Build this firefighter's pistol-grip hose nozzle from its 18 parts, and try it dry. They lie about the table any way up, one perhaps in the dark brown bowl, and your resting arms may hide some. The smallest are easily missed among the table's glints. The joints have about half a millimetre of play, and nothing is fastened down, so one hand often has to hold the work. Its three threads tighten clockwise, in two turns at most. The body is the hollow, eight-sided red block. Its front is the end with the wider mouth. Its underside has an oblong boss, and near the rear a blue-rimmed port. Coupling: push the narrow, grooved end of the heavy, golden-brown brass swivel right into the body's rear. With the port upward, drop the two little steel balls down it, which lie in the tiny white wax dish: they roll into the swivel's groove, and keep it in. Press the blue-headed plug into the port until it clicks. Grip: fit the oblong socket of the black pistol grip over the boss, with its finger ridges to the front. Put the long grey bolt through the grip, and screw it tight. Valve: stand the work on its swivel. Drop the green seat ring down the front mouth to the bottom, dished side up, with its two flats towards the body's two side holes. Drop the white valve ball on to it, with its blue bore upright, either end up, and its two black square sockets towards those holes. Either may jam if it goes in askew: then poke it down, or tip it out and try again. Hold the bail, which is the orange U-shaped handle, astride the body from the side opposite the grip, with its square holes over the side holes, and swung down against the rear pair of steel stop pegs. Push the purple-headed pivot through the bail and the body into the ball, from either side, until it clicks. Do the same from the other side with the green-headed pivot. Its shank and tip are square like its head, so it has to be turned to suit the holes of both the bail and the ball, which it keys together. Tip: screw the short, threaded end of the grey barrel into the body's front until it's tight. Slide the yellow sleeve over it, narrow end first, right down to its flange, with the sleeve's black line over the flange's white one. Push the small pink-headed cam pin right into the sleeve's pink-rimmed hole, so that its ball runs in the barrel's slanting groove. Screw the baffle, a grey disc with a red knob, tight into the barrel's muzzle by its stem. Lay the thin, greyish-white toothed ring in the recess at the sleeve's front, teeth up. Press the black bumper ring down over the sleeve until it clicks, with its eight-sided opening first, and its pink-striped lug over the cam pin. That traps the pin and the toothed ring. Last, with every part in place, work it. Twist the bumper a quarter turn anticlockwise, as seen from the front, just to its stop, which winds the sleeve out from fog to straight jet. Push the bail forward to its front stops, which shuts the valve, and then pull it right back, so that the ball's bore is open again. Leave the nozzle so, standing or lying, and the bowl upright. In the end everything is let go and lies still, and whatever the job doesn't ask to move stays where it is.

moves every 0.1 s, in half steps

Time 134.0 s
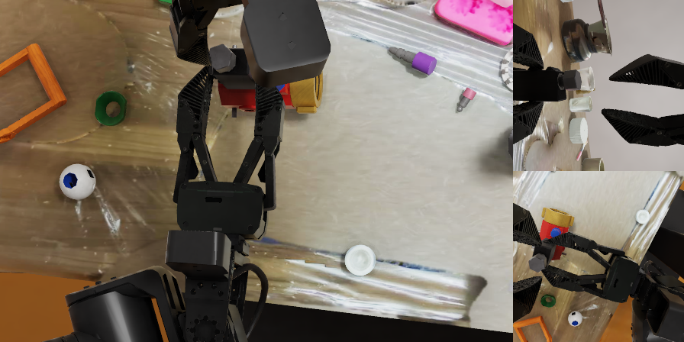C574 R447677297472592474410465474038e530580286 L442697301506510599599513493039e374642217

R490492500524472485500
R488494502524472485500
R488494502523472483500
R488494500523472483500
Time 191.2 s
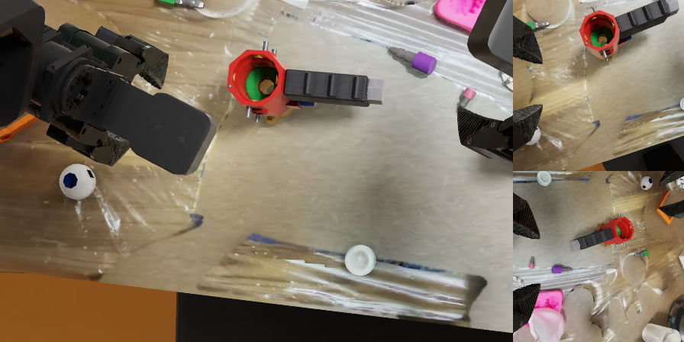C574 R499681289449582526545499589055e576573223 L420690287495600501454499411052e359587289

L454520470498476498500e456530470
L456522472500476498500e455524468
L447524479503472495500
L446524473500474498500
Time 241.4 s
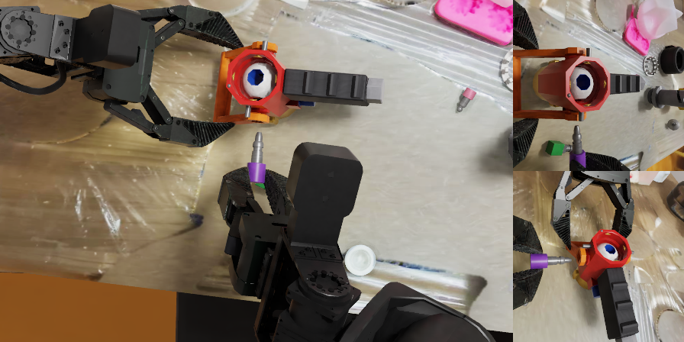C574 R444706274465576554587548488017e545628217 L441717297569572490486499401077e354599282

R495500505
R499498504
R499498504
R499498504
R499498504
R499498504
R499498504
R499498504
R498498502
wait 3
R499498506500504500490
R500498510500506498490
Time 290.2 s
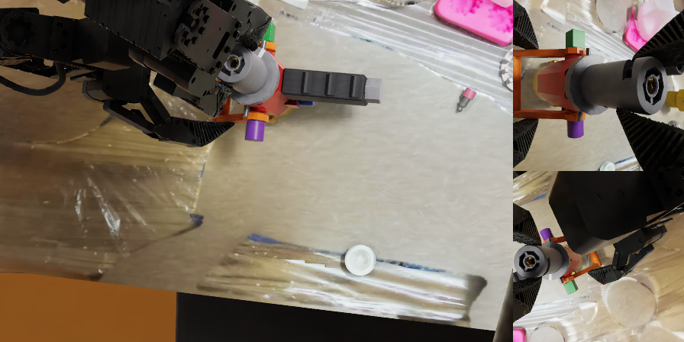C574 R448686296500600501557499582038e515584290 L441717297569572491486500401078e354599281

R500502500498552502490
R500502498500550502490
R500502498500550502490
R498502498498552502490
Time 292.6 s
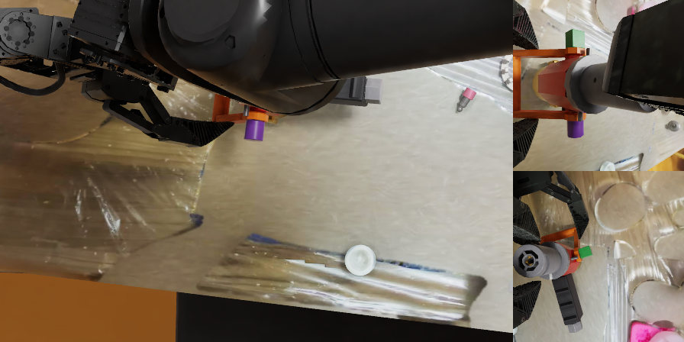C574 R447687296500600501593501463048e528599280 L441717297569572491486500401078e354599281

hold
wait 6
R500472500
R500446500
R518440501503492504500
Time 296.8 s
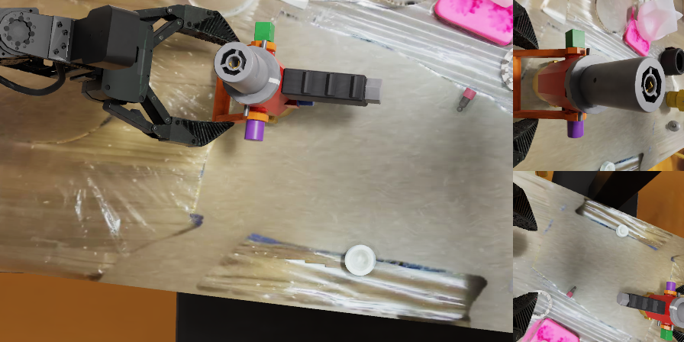C574 R517691282456588480480512597072e573573240 L441717297569572491486500401078e354599281

R554526484505464505500
R556528482505464505500
R560532481503464508500
R558534481503468506500
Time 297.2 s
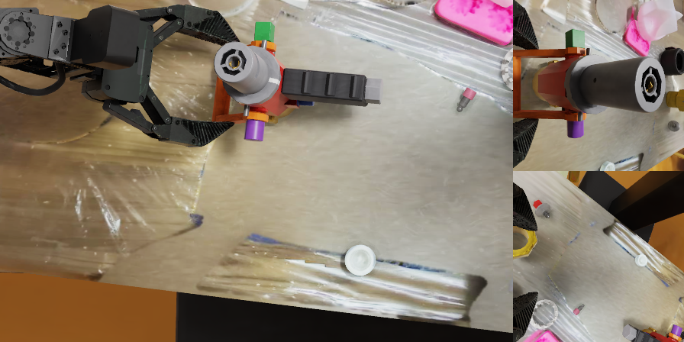C574 R527696279457586473455505589072e571576245 L441717297569572491486500401078e354599281

R544526486500480502500
R532522486500486502500
R526524487500486502500
R526522487500488502500
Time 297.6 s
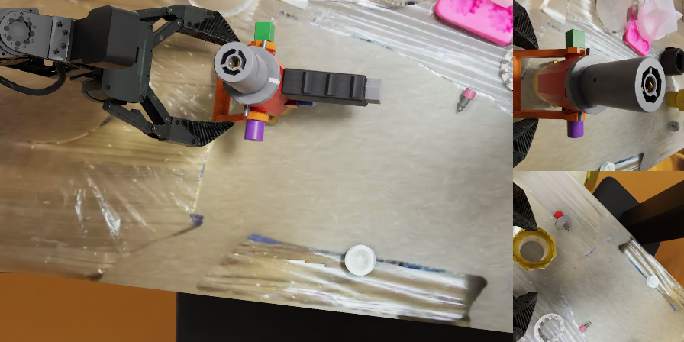C574 R534700277459586470445503584072e569579250 L441717297569572491486500401078e354599281

R520518488500490502500
R517516491500492500500
R511512494500494500500
R509510496500494502500
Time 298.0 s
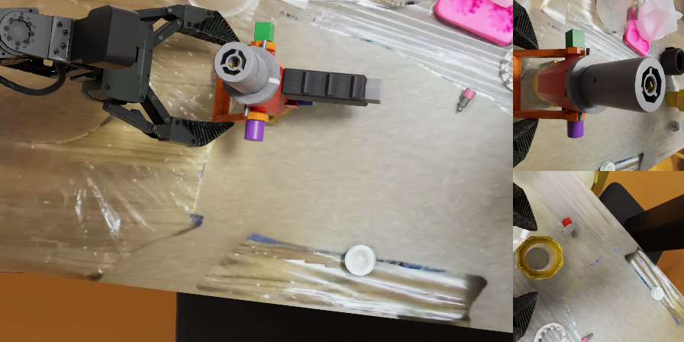C574 R537703275460586468441502581072e567582252 L441717297569572491486500401078e354599281

R511510496500494502500
R511510494500494502500
R507508495
R504504497
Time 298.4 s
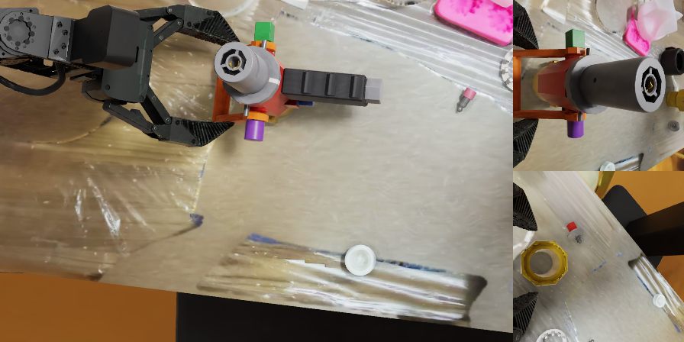C574 R539704275460585467438501579072e566584253 L441717297569572491486500401078e354599281

hold
hold
hold
R493514497502498500500
R487524496506498497500
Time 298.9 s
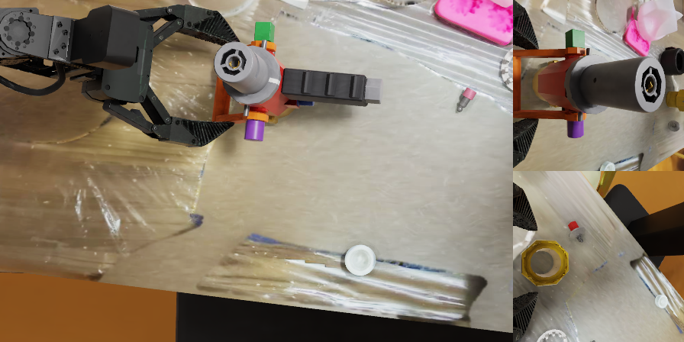C574 R539706275461586468438501578072e565584254 L441717297569572491486500401078e354599281

R486522492
R486514492
R493516493
R493516493
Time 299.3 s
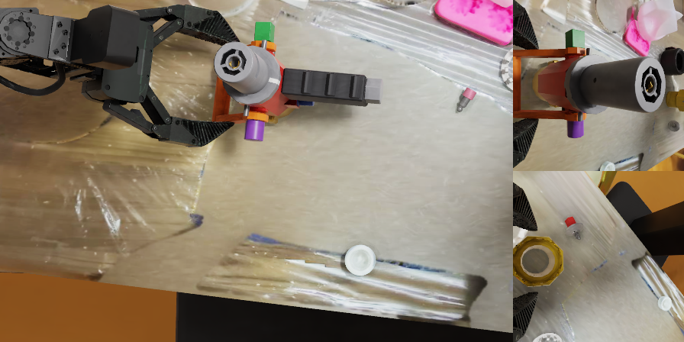C574 R536710273461587469438500578072e565585254 L441717297569572491486500401078e354599281

R495514493
R495514495
R493514495
R495512495
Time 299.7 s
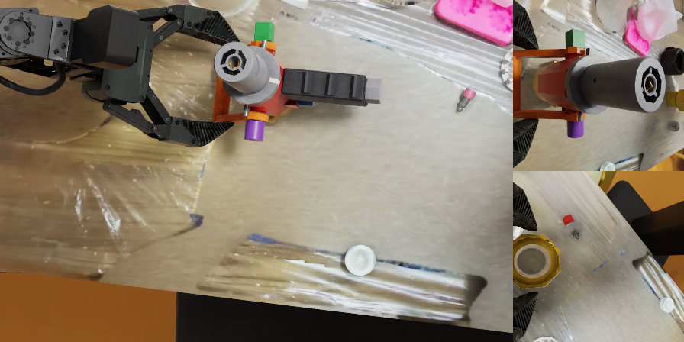C574 R535712273461587469438500578072e564586254 L441717297569572491486500401078e354599281

R497506496500500500460
R500504498500500500460
R500502500502500500460
R500502500500500500460
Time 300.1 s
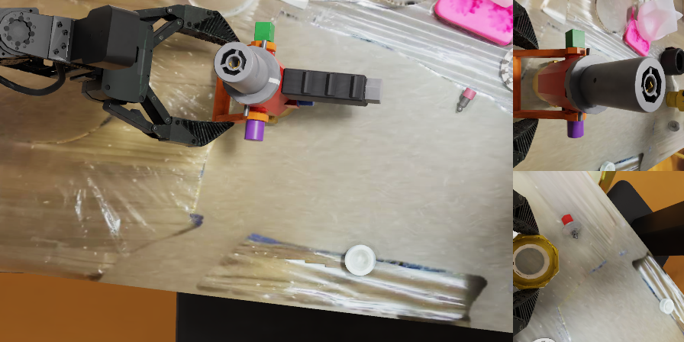C574 R535713272461587469437500578060e564587254 L441717297569572491486500401078e354599281

R500502500500500500460
R500502500500500500460
hold
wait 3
R498474500
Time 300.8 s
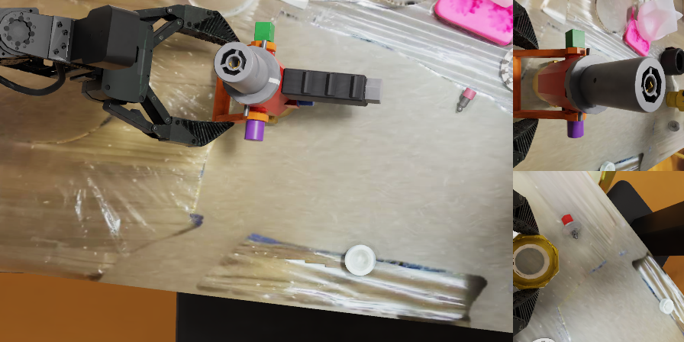C574 R535712272461587469437500578060e565586253 L441717297569572491486500401078e354599281

R494446501500502500490
R466418514502514500490
R439408523502524502490
R417412526503532506490
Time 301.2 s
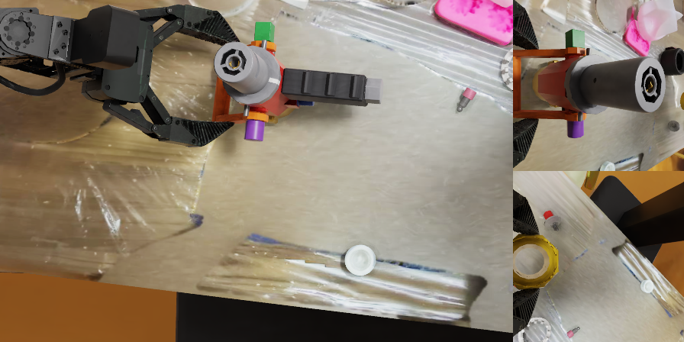C574 R527698274459587473447501585060e571577244 L441717297569572491486500401078e354599281

R418424527503538504490
R419434525503538504490
R425442524503538506490
R431452521503538504490
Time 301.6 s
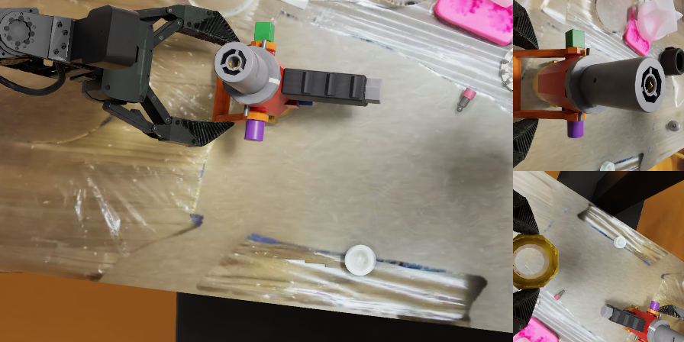C574 R513687279452587486472500596060e575572233 L441717297569572491486500401078e354599281

R434456518503538504490
R436458516503538504490
R440464515501538504490
R439466513501536504490
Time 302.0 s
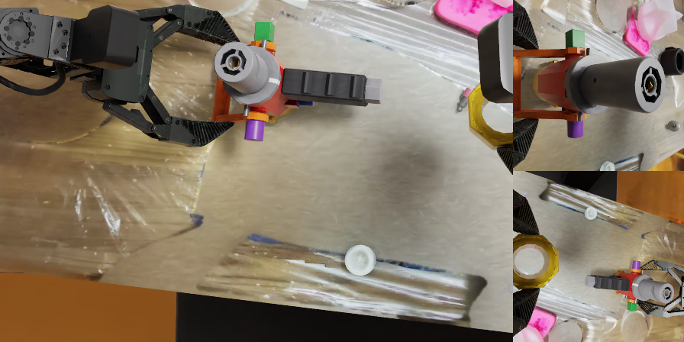C574 R501681282450586501501499600060e576571228 L441717297569572491486500401078e354599281

R441468513500536502490
R441468513500536502490
R439468513502536502490
R439470513502536502490
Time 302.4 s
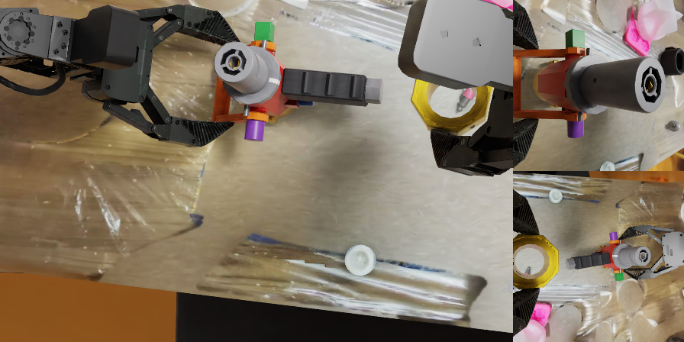C574 R491675286452586517530498595060e575571231 L441717297569572491486500401078e354599281

R439472511500534502490
R439476513500534500490
R437478514500534500490
R433478510498532500490
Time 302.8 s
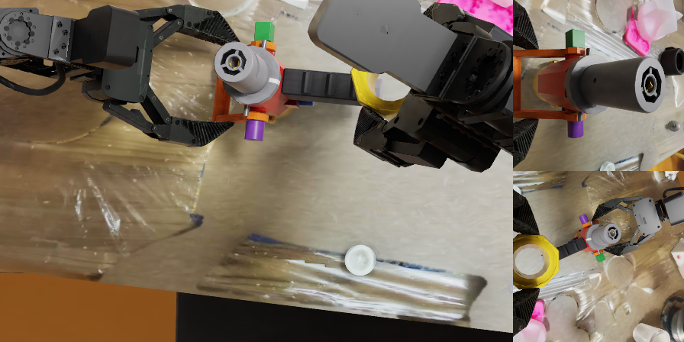C574 R480671290458586530555498583060e572571243 L441717297569572491486500401078e354599281

R431480511498532502490
R427482512500534502490
R425484510498534500490
R447492500498518500490
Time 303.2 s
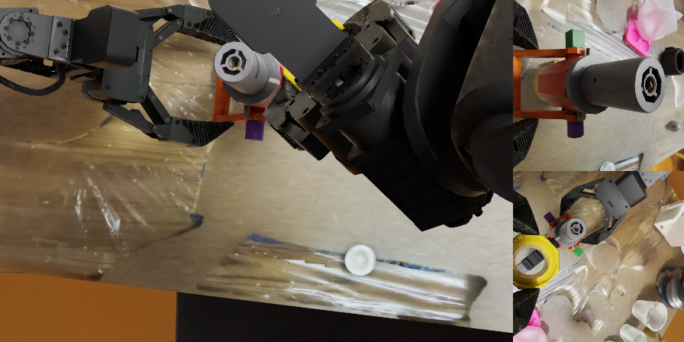C574 R467667293467586539574498567060e564574259 L441717297569572491486500401078e354599281

R448496504498514500490
R443496511498524500490
R431494511500522502490
R442504503498514500490
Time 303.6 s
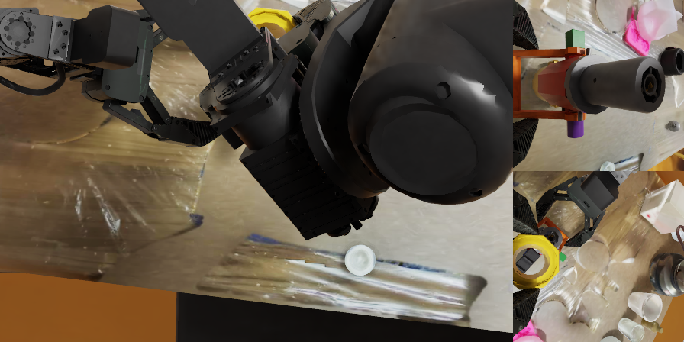C574 R457666296473586544584498555060e554579270 L441717297569572491486500401078e354599281

R454512502498510500490
R462510505498508500490
R469510500498506500490
R476506502
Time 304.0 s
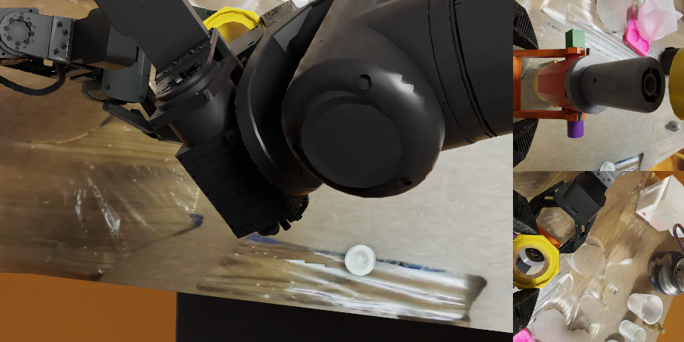C574 R450668297476586545587498550060e547583275 L441717297569572491486500401078e354599281

R482506501498504500490
R484504503
R484504501500504500490
R484506501
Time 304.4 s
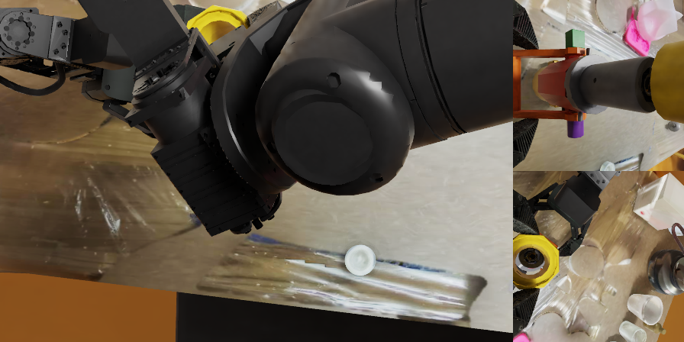C574 R447669298477586546588498548060e543585277 L441717297569572491486500401078e354599281

R484506501498504500490e478500514
R490502502e486496511
hold
hold
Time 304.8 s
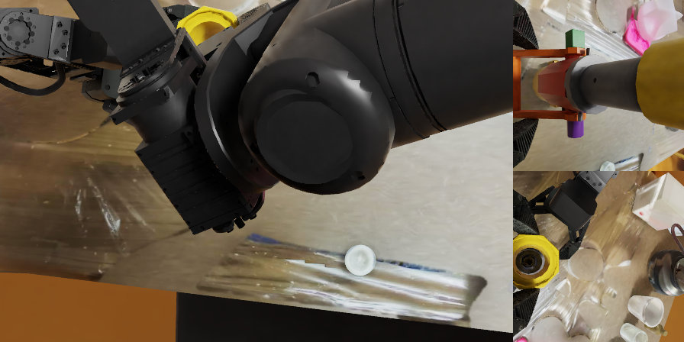C574 R446669298478586545589499546060e541585279 L441717297569572491486500401078e354599281

hold
R504504499500494500490
R504506499498486502490
R507504503498490502490
R507500507
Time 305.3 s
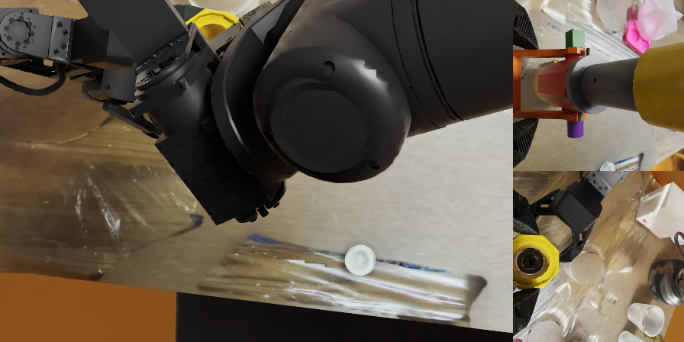C574 R446670298474586543586500552060e543584278 L441717297569572491486500401078e354599281

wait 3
R502500500500502500490
R502500500500504502490
R502506498
R501512496
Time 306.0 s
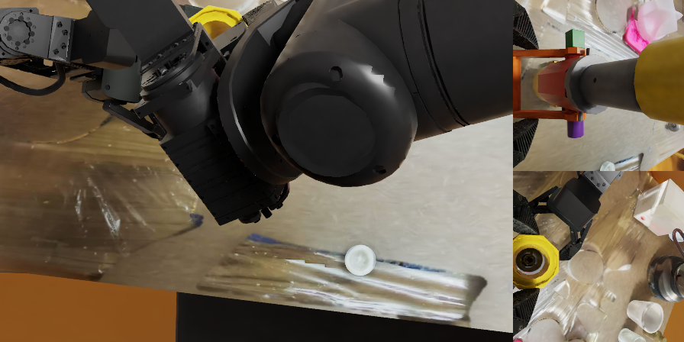C574 R446670298474586544586501550060e544584278 L441717297569572491486500401078e354599281

R499512496
R500512498
R499512496
R500514498
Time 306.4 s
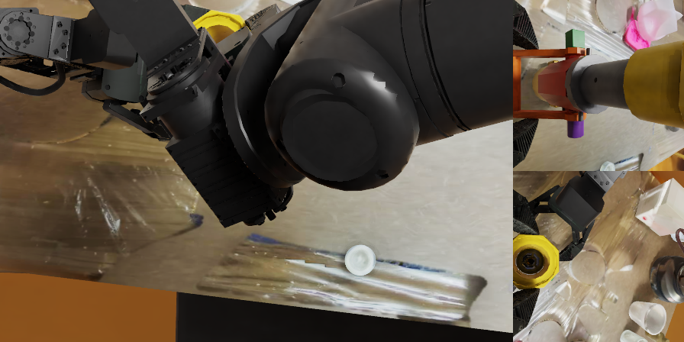C574 R446672298474586544586501550060e544585277 L441717297569572491486500401078e354599281

R500516498
R500518498
R500518498
R500514498
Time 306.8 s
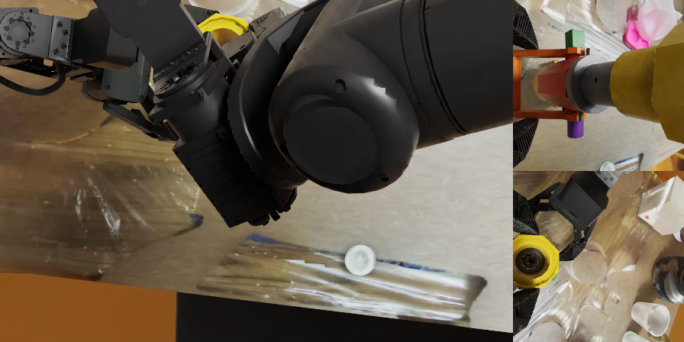C574 R447675298474586544587501550060e543587277 L441717297569572491486500401078e354599281

R500514498
R500516498
R500518498
R500514498
